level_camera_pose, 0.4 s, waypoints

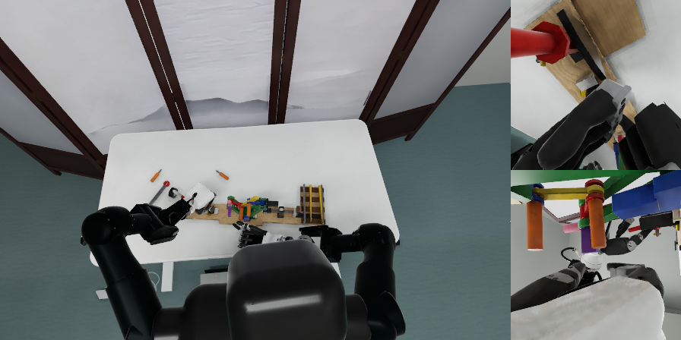R -72 1046 338, -73 -43 53, -51 86 0, 23, tips -18 141 185, -14 180 189, -25 143 149, -46 148 144, -68 151 138. L -182 1087 418, 25 96 -13, 54 -3 84, 19, tips 45 121 189, 45 181 194, 49 130 149, 69 135 140, 89 138 130. Camera 1143, 0 88 47, 100 0 0
R482761335427457553449586500023t500500500i500500500m500500500r500500500l500500500 L454772355525596487554497584019t500500500i500500500m500500500r500500500l500500500

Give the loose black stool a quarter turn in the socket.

R482762335427457553449586500027t500501500 L454772355522596481572497569012
